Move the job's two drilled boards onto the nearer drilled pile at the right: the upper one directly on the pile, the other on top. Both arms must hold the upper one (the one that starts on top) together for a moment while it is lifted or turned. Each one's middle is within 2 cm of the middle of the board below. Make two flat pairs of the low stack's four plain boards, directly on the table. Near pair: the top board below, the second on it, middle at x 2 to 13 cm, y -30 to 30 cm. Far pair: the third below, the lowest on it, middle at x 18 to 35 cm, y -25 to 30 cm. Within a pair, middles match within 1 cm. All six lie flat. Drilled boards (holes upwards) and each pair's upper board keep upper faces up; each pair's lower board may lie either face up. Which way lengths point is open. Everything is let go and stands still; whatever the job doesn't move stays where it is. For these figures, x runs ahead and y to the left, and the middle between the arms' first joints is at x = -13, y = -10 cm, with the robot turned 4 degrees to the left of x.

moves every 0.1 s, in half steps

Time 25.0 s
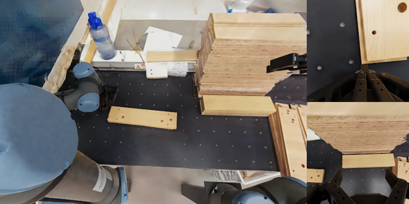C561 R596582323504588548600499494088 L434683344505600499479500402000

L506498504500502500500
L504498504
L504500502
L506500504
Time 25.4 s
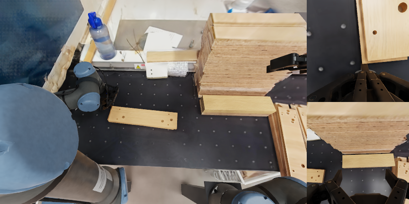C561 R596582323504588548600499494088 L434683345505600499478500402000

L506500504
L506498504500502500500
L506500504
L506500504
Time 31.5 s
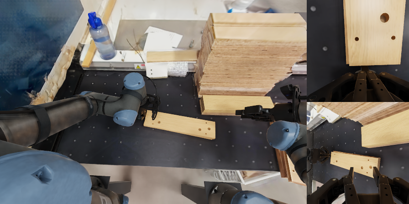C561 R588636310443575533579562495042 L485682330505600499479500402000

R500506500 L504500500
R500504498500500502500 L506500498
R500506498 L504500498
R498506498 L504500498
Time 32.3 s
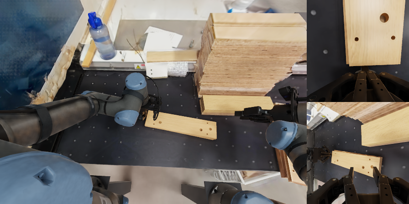C561 R588637310441574532577564495042 L486682329505600499479500402000

hold
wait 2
R500502500
R500504500
R498506500
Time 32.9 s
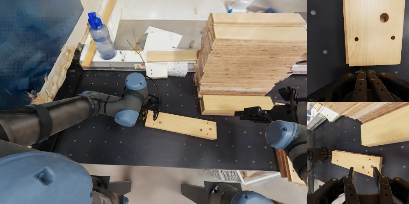C561 R588638310441574532577564495042 L486682329505600499479500402000

R498506500500498502500
R498506500
R500504498
R500502500500500502500
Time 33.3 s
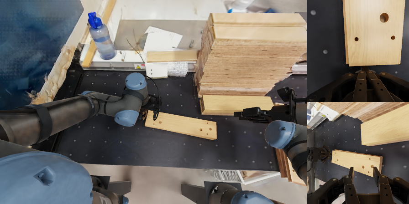C561 R588639310440573532576565495042 L486682329505600499479500402000

R500504500
R498506500
R500506498500500502500
R500504498
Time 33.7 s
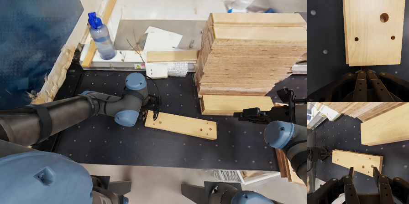C561 R588640310439573532575566495042 L486682329505600499479500402000

R500504500
R498506500498498502500 L500498500
R498506500
R498504498
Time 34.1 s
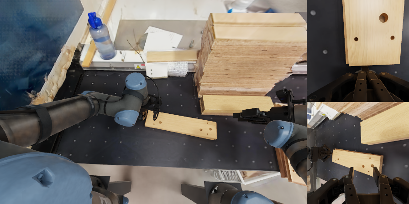C561 R587641309438572530575566495042 L486682329505600498479499402000

R500502500
R500504500500500502500
R500504500
R500506498
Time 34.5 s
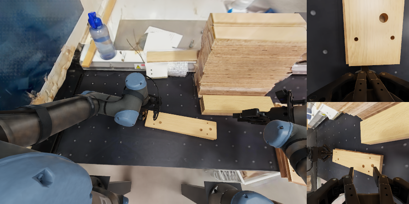C561 R587642309437572530574567495042 L486682329505600498479499402000

R500506500500500502500
R500506500
R498504500
R498504498500500502500
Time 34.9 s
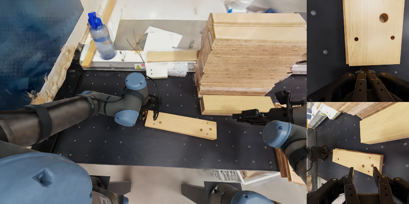C561 R587643309436571530573568494042 L486682329505600498479499402000

R498504500
R500504500 L498500502
R500504500500498502500
R500506500
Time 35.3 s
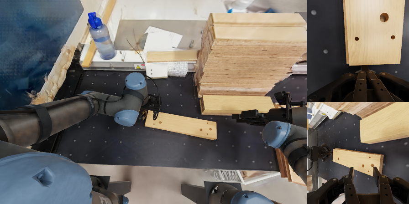C561 R587643309435570530572569494042 L486682329505600499479500402000

R500506500
R500504500500500502500
R498504498
R498504498
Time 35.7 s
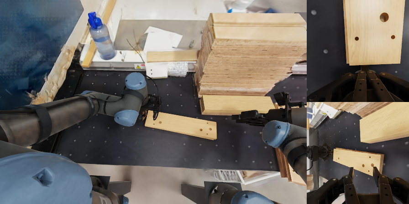C561 R587644309434570529572570494042 L486682329505600499479500402000

R498506500498500502500
R500504500
R500504500
R500504500500498502500
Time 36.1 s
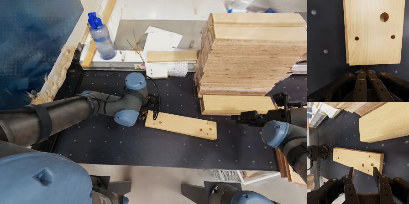C561 R587645308434569529571570494042 L486682329505600499479500402000

R500504500 L500500500
R500506500
R500504500
R498504500500500502500 L498492494500498500500
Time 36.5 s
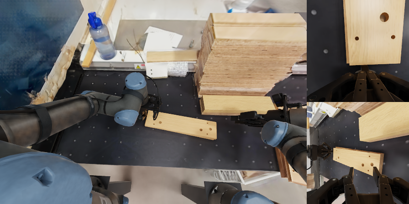C561 R587646308433569528570571494042 L486682329505600499479500402000

R498504500 L499484490
L499486490
R500502500 L499490490
R500502500 L499490490
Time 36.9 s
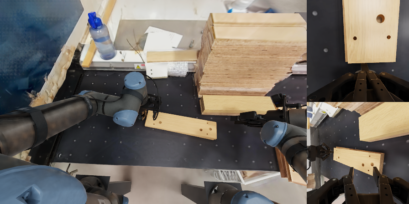C561 R587647308432568528570571494042 L486680328505600499480500402000

R500504500500500502500 L499486488
L499488490
R500504498 L500494492
L500498496
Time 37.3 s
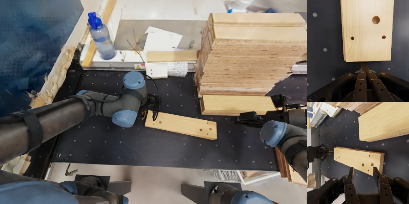C561 R587647308432568528569572494042 L486678327505600499480500402000

R500504498500500502500 L504502496
L508502494
R500504500 L512502495
L510500497
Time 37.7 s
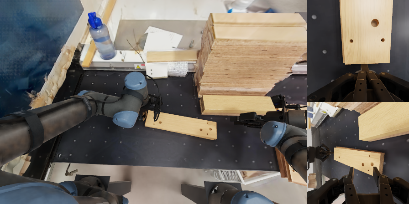C561 R587648308431567528568573494042 L487678326505600499480500402000

R500504500 L510500499
L508500498
R498502500498498502500 L510500499
L508500498
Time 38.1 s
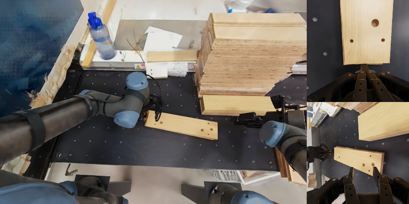C561 R587648308431567527568573494042 L488678326505600499480500402000

R500500500 L508500496
L506500496
R500502500 L506500498
L506500498
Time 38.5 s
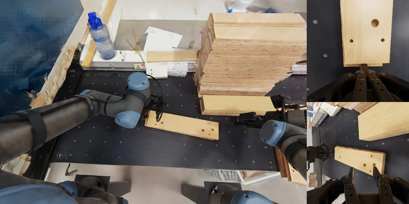C561 R587648308431567527568573494042 L489678326505600499480500402000

L506502498
L506502496
R500502498 L506500498
L506500498
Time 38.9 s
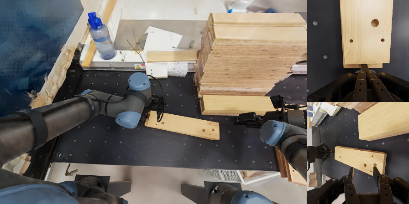C561 R586649308430567527568573494042 L490678326505600499480500402000

R500502500 L506500498
L506500496
R500502500 L506500498
L504500498
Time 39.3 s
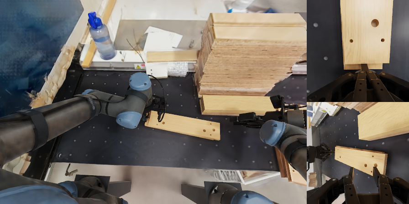C561 R586649308430567526568573494042 L491678326505600499480500402000

hold
hold
hold
L496494500500500500540
L492488502500500500540
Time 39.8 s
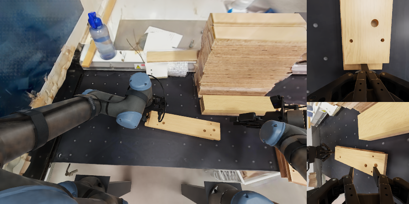C561 R586649308430567526568573494042 L491677326505600499480500402007

R500492500 L492478502500496496539
R500482500500500502500 L496470502498490494525
R498486498500500504500 L498474500495478486512
R498498498500500506500 L498480498493468482500
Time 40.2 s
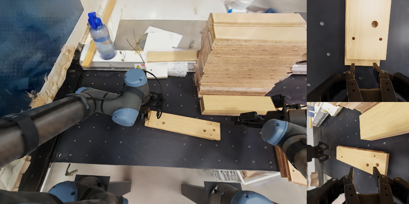C561 R586647308429566526567574493042 L490673326510599497488499401040

R498512498498498506500 L498490498491462477500
R500516498498498506500 L500492496489462479500
R498516498 L498496498485462479500
R498516498498500504500 L498494498485462479500
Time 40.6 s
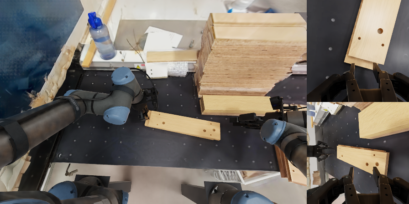C561 R586650307427564525565576493042 L490671326525597495512491401040

R498518498498500506500 L498496498483462479500
R498518498498498506500 L498494496483464481500
R498518496498498506500 L498496496481464481500
R498516496 L498494496481464481500
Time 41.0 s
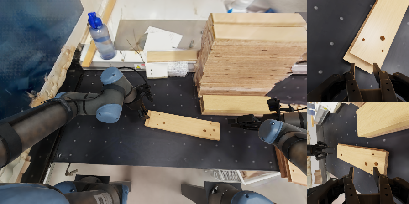C561 R586653307425562523562578492042 L490670325538592491532478408040

R498518496498500506500 L498496498479464481500
R498518498498498506500 L498494498479466481500
R498518498498498506500 L498494498477468481500
R498516498498498506500 L498496496475468481500
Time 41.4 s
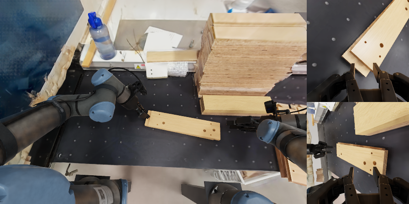C561 R585656306423560522560580492042 L490669325552585489547461421040

R500516498 L498496496473468481500
R500518498498500506500 L498496496473468483500
R500512498 L500498498483480489500
R498510498 L500498498483482489500
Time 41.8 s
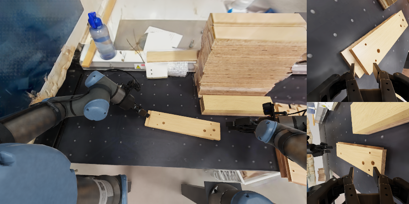C561 R585659306421558521557581491042 L490668325561578487555446436040

R498510498498498502500 L500498496481482489500
R498512498 L498496498481480489500
R498510500498498504500 L498498498481484489500
R500508500 L498498498481484489500
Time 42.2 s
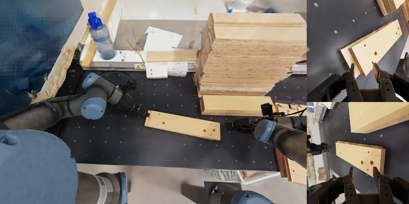C561 R585661305420557519556582490042 L490667324568572485557435449040

R500510500500500504500 L498498498479484489500
R500506500 L500498500488488493500
R498506500500500504500 L500498500488490493500
R500506498 L500498498488490493500
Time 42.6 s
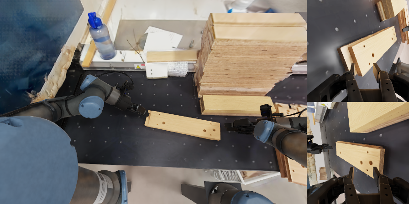C561 R585662305419555519555583490042 L490667324573566484557428460040

R500508498 L498498498484488493500
R500506500498498502500 L498498500486490493500
R500506500 L498498500486492493500
R500506500 L500498500488492493500
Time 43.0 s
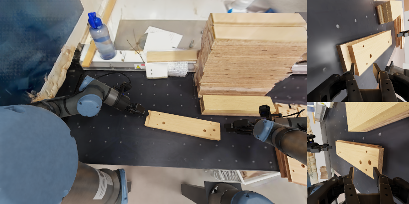C561 R585664305418555518554584490042 L489666324577562483556423470040

R500506500 L500498500490492495500
R498506500 L500500498490492495500
R498504500500500502500 L498500498488494495500
R498504500 L498500498488494495500
